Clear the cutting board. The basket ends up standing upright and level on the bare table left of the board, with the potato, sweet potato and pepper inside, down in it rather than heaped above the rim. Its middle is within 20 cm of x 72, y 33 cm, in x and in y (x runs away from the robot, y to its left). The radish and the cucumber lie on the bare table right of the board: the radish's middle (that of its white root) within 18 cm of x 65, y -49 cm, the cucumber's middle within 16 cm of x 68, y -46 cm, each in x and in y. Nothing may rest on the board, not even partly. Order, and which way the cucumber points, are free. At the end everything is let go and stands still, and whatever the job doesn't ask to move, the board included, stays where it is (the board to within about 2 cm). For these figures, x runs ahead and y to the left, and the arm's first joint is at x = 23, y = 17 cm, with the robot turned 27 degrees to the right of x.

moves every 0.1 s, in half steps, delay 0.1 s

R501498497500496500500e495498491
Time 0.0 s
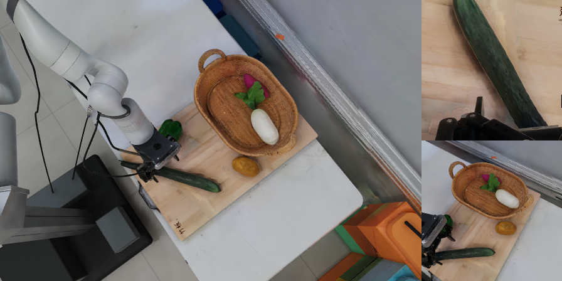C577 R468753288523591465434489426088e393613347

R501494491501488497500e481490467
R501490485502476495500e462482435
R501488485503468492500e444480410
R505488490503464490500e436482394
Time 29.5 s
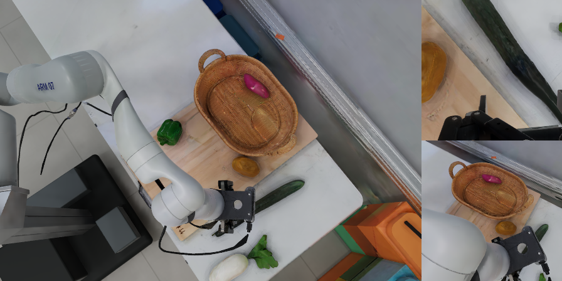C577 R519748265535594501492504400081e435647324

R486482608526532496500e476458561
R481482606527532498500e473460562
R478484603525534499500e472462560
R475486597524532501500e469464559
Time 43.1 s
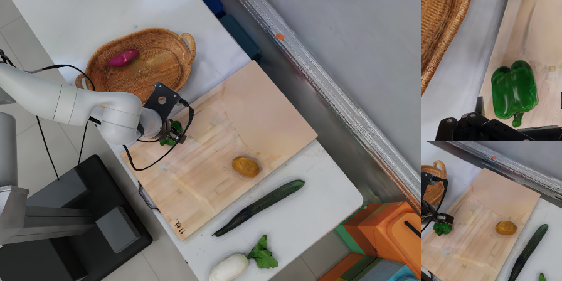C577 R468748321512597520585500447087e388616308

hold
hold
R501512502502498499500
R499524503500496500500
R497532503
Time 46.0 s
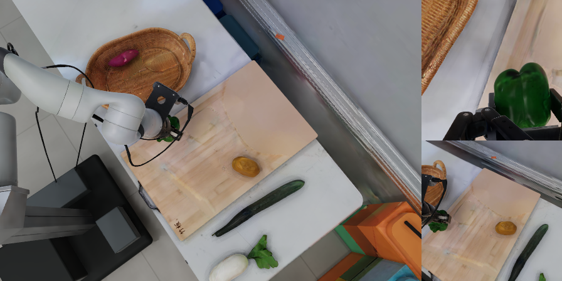C577 R468750323511597521588500452063e392615315

hold
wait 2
R495492515e491496505
R478480549502498499490e471484526
R454466591503494497490e445470551
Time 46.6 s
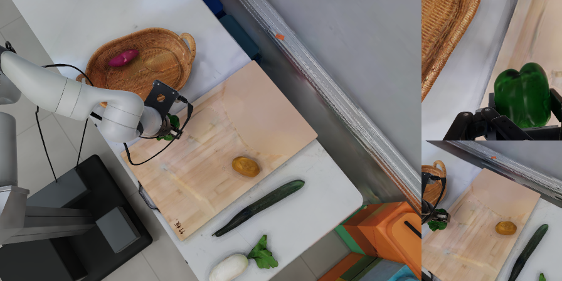C577 R466748326512597522587500452063e387613319

R427460621503494497490e417460575
R402462630e397460589
R387474623e387466597
R381488604497500499490e387476595
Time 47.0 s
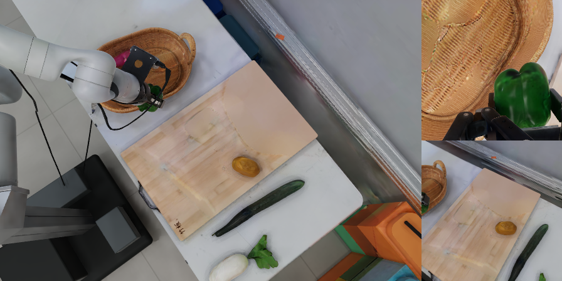C577 R451742349512596524588501453063e375608331

R390500577496502501490e396488585
R410506550494502502490e417496568
R444506526e446500542
R478502511e473500519
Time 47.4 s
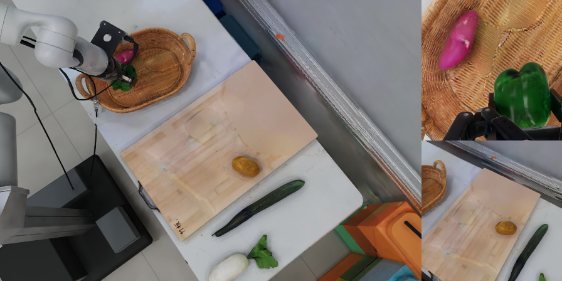C577 R430743363511597522588501452063e357605346

hold
hold
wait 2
R500512500
R500524500
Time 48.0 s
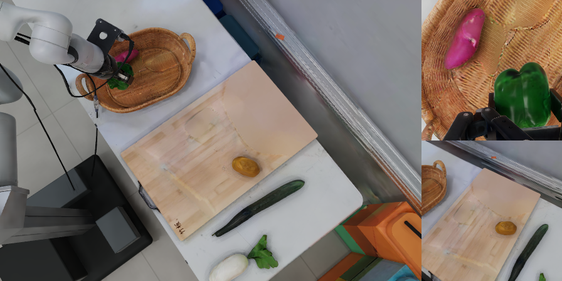C577 R430743364511597521588500452063e355605348

R497532499
R496532500
R496532501
R496532501
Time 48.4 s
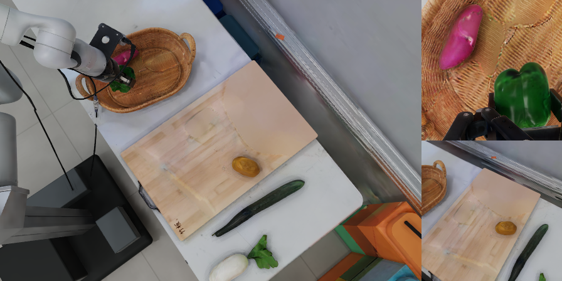C577 R430749364512597521588500452062e359605347

R498528501
R496528501
R498530501
R496532500
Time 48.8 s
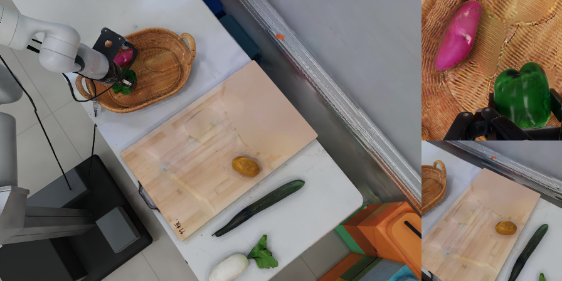C577 R430754364512597521588500452062e364605345

R496532500
R496532501
R496532501
R496526501
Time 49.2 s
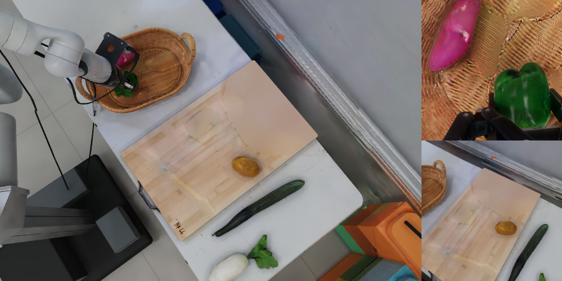C577 R430760364512597521588500452062e369606344

R496520500
R498518501
R498512501500502500521
R496504501500502500521
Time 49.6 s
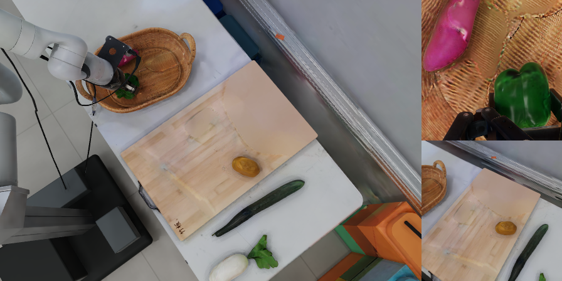C577 R430764364512597521588500452063e373607342

R498500501500500500518
R500500500500500500505
hold
hold
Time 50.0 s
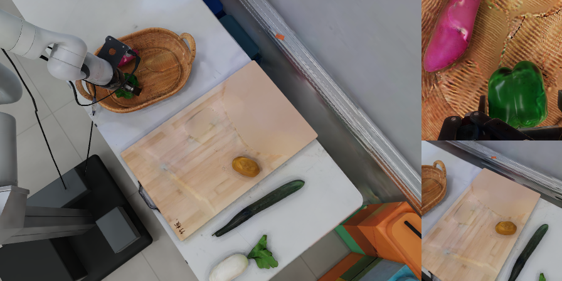C577 R430764364512597521588500452082e373606342

hold
R500488500500500500506
R500476500500500500506
R501468497
R503468497
R504468499
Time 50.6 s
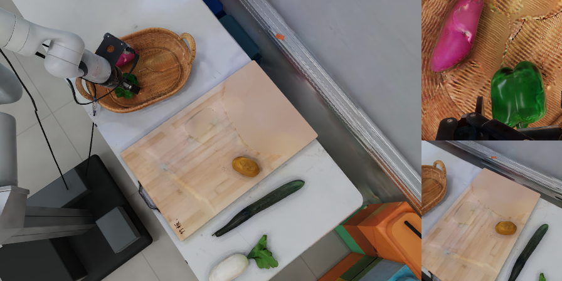C577 R429759364511597522587501451087e368606344

R504468499
R503468497
R503470497
R503480497
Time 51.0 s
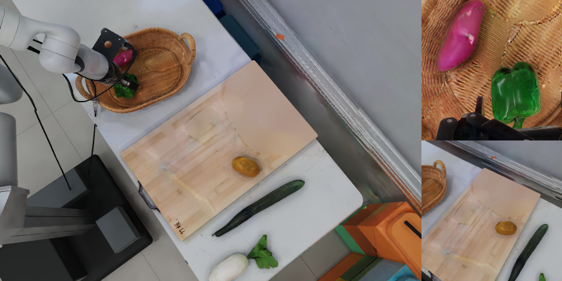C577 R430754364511597522587501451087e363605346

R503490497
hold
hold
hold
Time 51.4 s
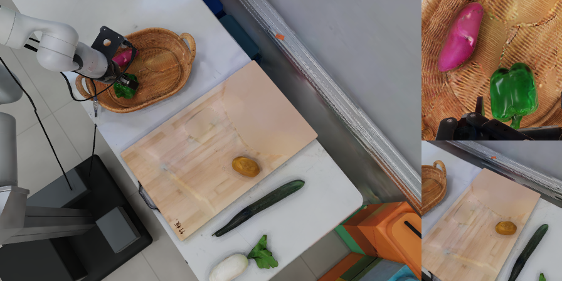C577 R430752364512597521587500452087e362605346

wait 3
R506500498500502500500e504500500
R524498495502510499500e515502501
R551498489504520499500e531504503
R578496481504530499500e549506505
R599496468504538499500e562510506
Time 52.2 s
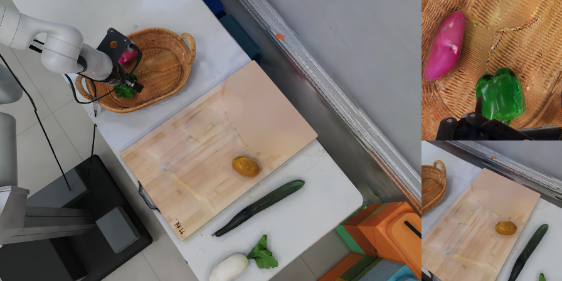C577 R437751362515597521582500443087e365606347

R618498456505544496500e574514508
R631500441505550496500e585518508
R641504426505554496500e591524508
R647506413504556494500e597530507
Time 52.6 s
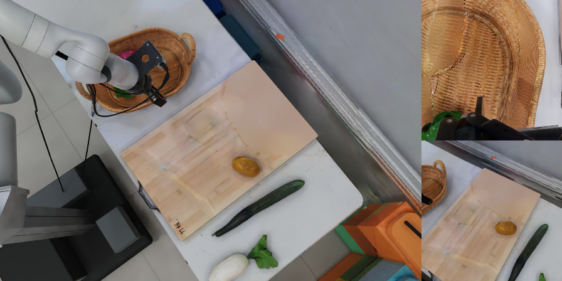C577 R461750352524595518559501419087e379608348

R647506398503556492500e598536509
R644506389501556491500e599540511
R638508380500556489500e598546509
R632508380500552489500e595550508
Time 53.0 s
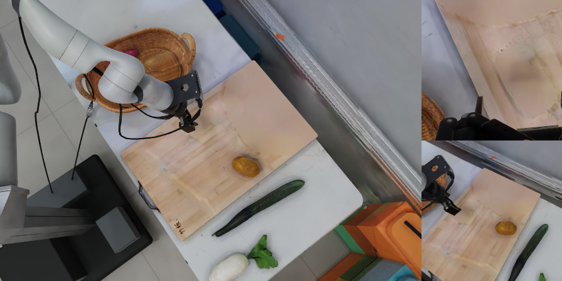C577 R491749332536593508522500402087e397615350

R620506378498548488500e591554508
R612504384498544488500e584554506
R598502393498540488500e575554505
R586502407498534488500e566552504
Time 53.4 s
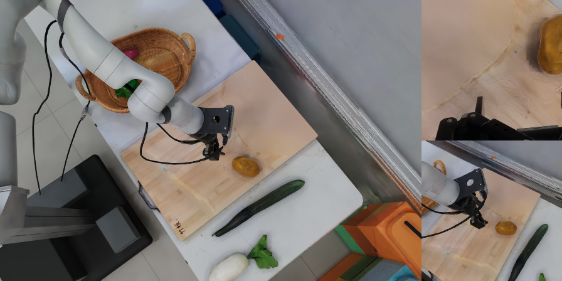C577 R515748309545589494488500401087e413624352

R570502421496526491500e555546504
R555502438497520493500e544540502
R540500454497514493500e533530502
R524502474499508496500e520518501
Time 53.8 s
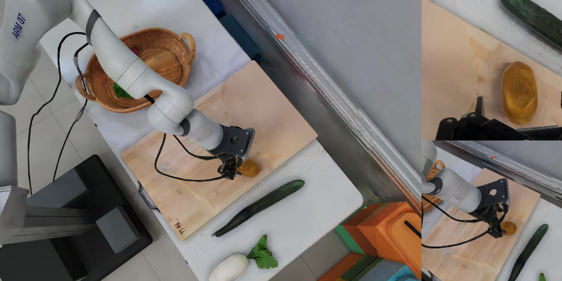C577 R529747293550585484469500405087e423633353

R508504488e509508501
R504502499
hold
hold
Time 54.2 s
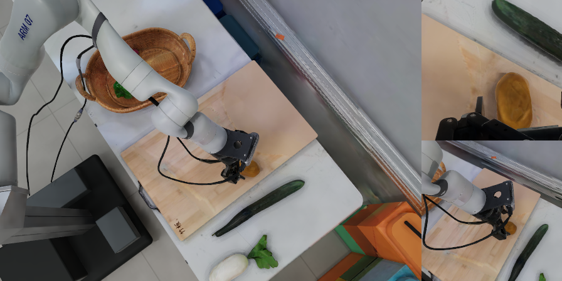C577 R531747292550585483468500405087e425635353

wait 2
R499514503502502499500
R499524503502504499500
R498532505500504500500
R498534505500504500500
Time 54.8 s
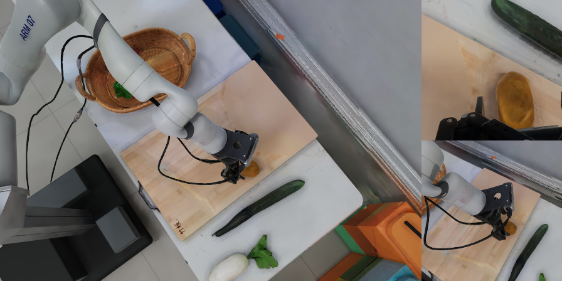C577 R531751292550585482466500406087e426635353

R497534508500504500500
R496534506
R496532506500504500500
R498532505
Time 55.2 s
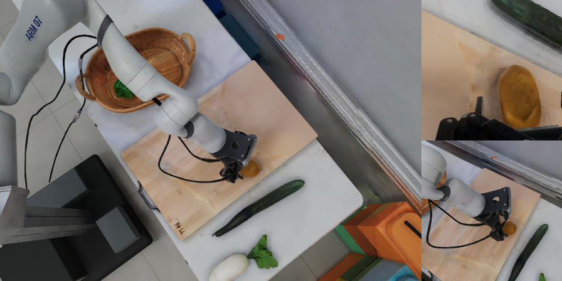C577 R530756293550585481464500407087e428637354

R498524505501504502500
R497518503
R500516500
R502510499500500500460
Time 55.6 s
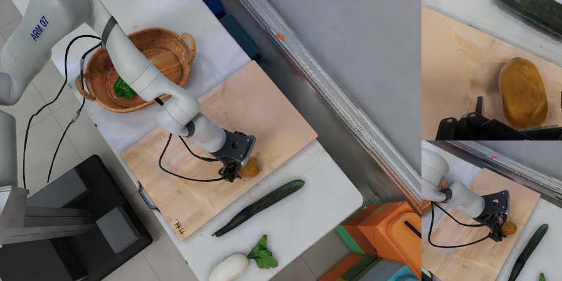C577 R530760294549585480462500408087e429639355

R498506501500500500460
R498502501500500500460
R501502502500500500460
R501500502500500500460
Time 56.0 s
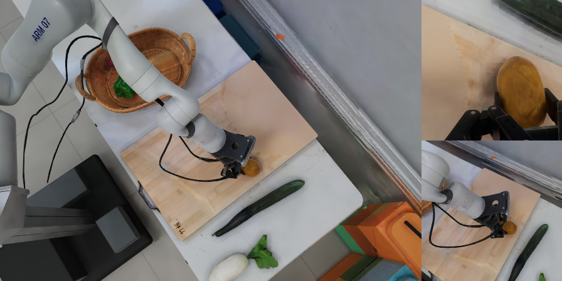C577 R530761293549585480462500408051e430639355

R501500502500500500460
R501500502500500500460
R500488500
R500476500
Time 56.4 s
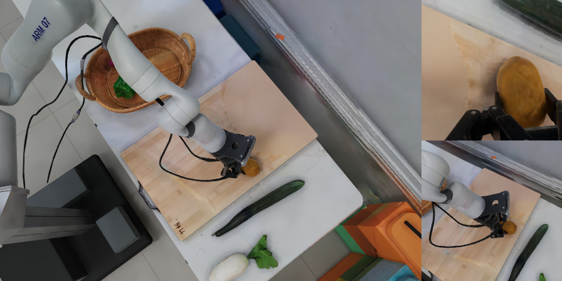C577 R530761294549585480462500408050e430639355

R502468499
R501464497
R501466497
R501466497
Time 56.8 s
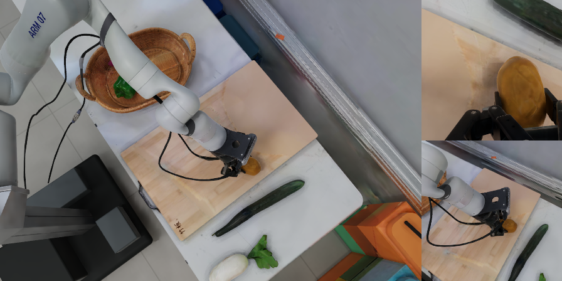C577 R530755294549585480461501408050e428638357

R502466499
R502464499
R501474497
R501486497
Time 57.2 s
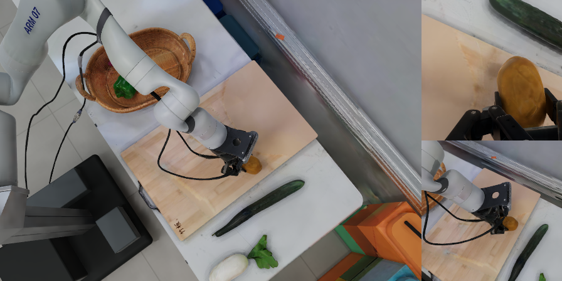C577 R530749294549585480462501408050e427637358

hold
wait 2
R494500500500496500490e493492494
R475502514501490504490e479476480
R452506531505484507490e460456462
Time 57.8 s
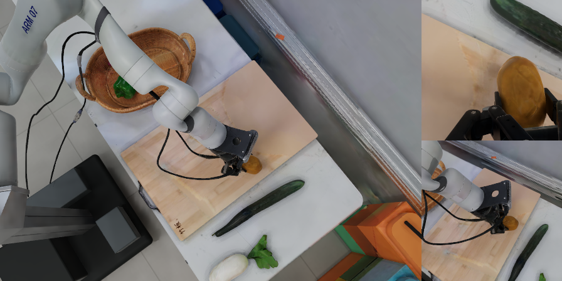C577 R528750295548586482465500406050e423633355

R434504556507474508490e440438444
R420496582509462507490e419428428
R411486609510452505490e401424416
R407474632510444503490e390428410
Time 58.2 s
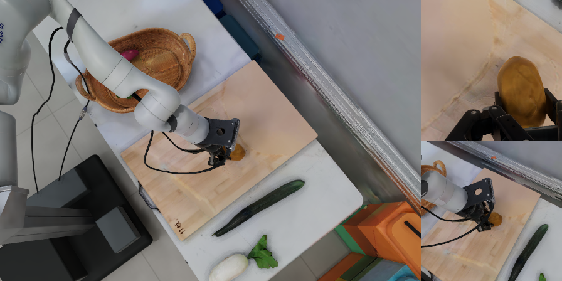C577 R515751307546589495486501401049e413624346

R407462647507440497490e383438408
R412450650507436491490e382450411
R415444640504438488490e388464417
R423446618501446487490e404476428
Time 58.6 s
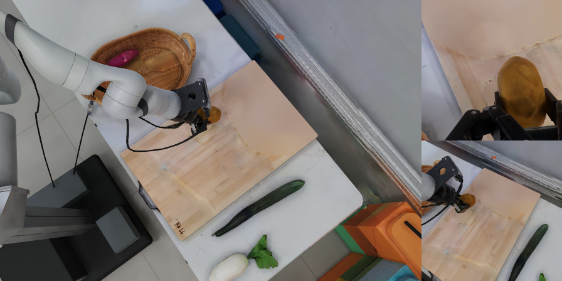C577 R494744338544588519535503406049e391613328

R440454594501456487490e425486443
R464470557500474489490e452492465
R485486523500490496490e479498485
R496496506
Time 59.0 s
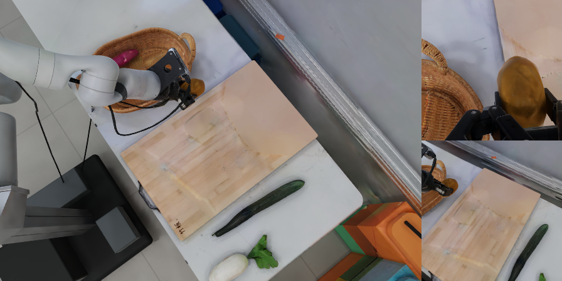C577 R485738350545585529554500416049e380610319

hold
hold
hold
R491506514500492500490e502502495
R466522556499472503490e512508480
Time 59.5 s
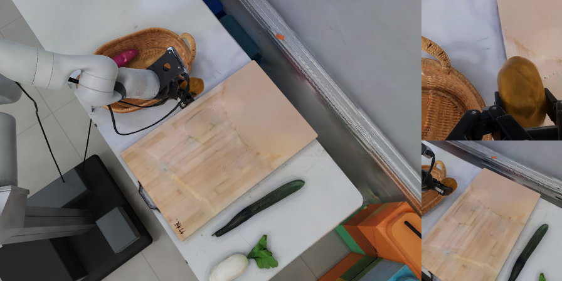C577 R485738351544585529555500416049e380610318

R433536603500450504490e523516465
R407542630501434504490e531522454
R398534630503432501490e533524451
R406522607504442500490e528522457
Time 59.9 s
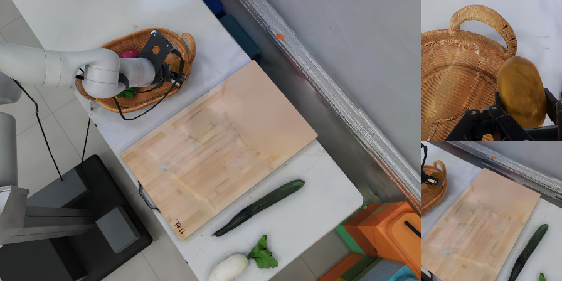C577 R469745374528585544585499447049e384613312

R434510568504462500490e519516471
R470506529502486499490e508508486
R492502507
hold
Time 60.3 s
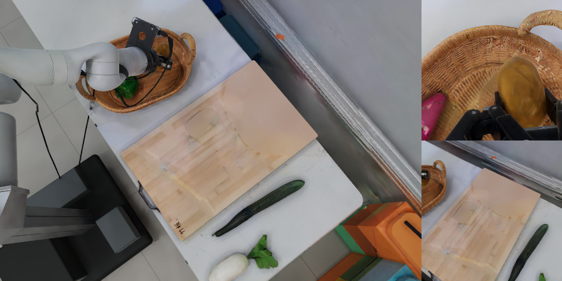C577 R461746382521585549592500462049e387616307

hold
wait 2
R500512500
R500524500
R497532499
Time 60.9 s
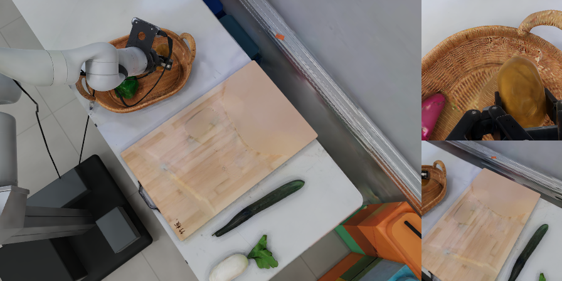C577 R461747382521585549592499461049e387616307

R497534499
R498534501e526508507
R498524501e520504512
R497526499
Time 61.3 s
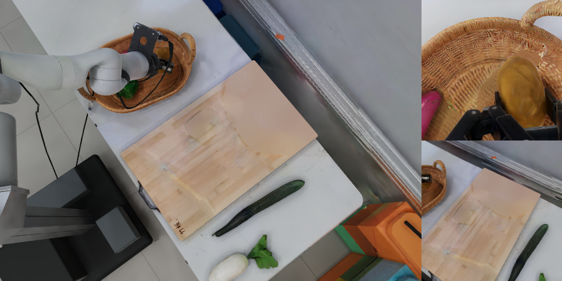C577 R461754382521585549593499462049e392618306

R500528500
R498532501
R496532501
R496532501
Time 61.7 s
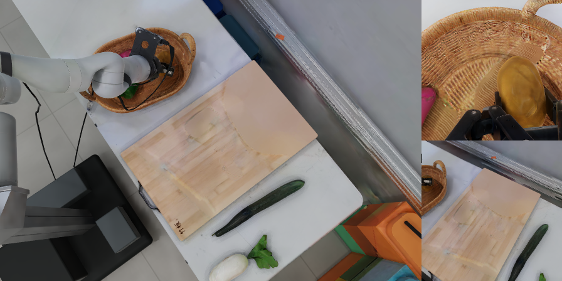C577 R461758382521585549592499462049e395620306

R496524501e520508507
R498518501e517504511
R499518498
R499512498499500503521
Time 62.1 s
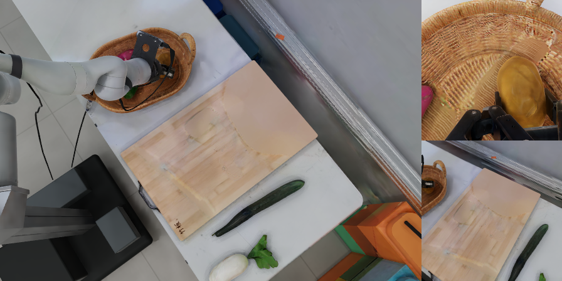C577 R461763382521585549593499462049e399621306

R498506501501500502521
R500500500500500500518
R502500499500500500505
hold
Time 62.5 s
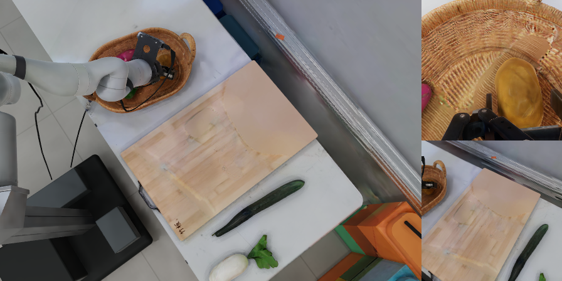C577 R461764382520585549593500462068e400622306

hold
hold
R500488500500500500519
R500476500500500500519
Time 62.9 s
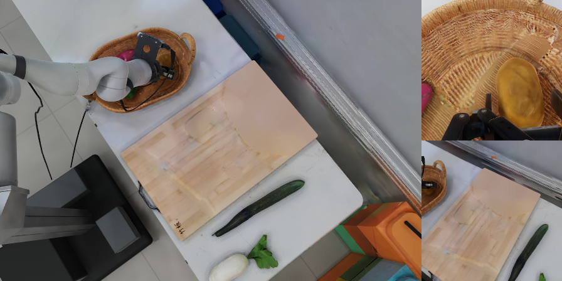C577 R461763382520585549593500462072e399622306

R503468501500502500513
R504468500
R502468499
R502466499
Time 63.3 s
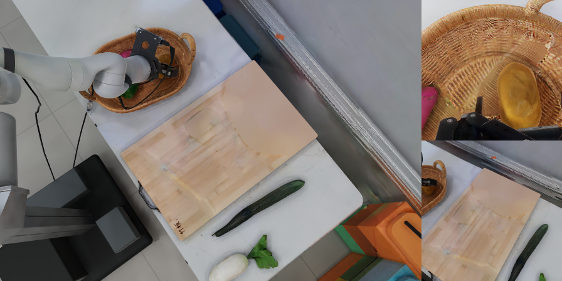C577 R460758382520585549592501462087e395618309

R502466499
R504472499e479484523
R504474499e480484525
R502472499
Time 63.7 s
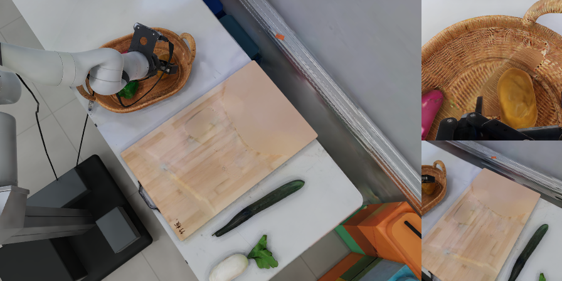C577 R460753382520585549592501462087e391616311

R502468499
R502468499
R504468499
R502468499
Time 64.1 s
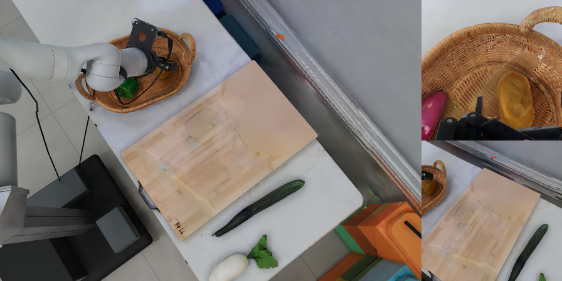C577 R460747382520585549592501462087e386613314

R502468499
R502474499
R504486499
R501496497
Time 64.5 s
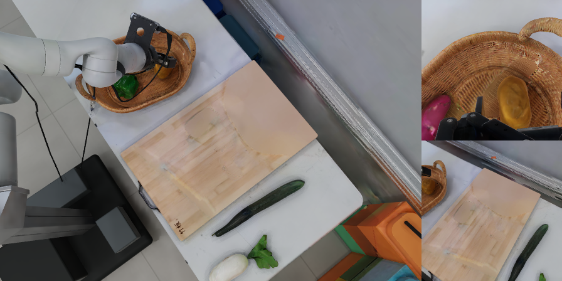C577 R461741383520585549592500461087e383612316

hold
hold
hold
hold
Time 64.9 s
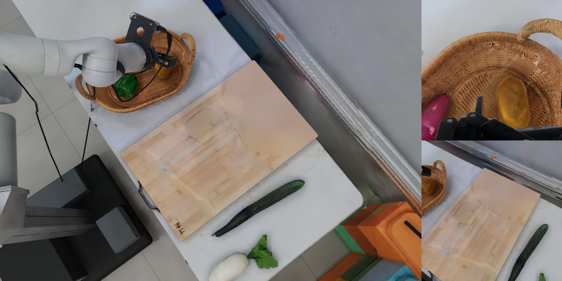C577 R461741382520585549592500461087e382612316

hold
hold
hold
hold
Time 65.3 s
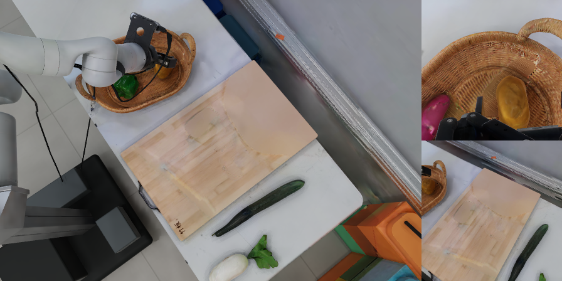C577 R461741382520585549592500462087e382612316

hold
hold
hold
hold
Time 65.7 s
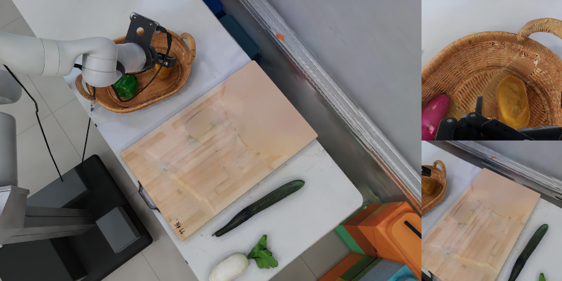C577 R461741382520585549592500462087e382612316

done
